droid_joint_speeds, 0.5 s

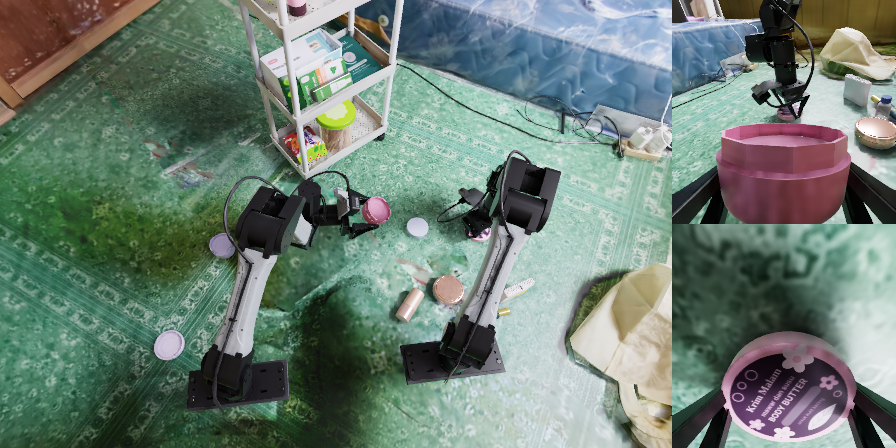R joints -31 153 97 -35 0 -55, 381 -452 16, -1 1 -100, 41 -91 -1, 77. L joints -25 153 74 64 65 19, 393 -119 162, -1 -99 -10, -99 2 -10, 73. Camera -114 14 1070, 47 -3 -88, -11 -99 -2

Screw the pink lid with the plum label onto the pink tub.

[0.04, -0.41, -0.03, -0.37, -0.05, -0.10, 0.63, 0.00, 0.00, 0.00, 0.00, 0.00, 0.00, 0.67]
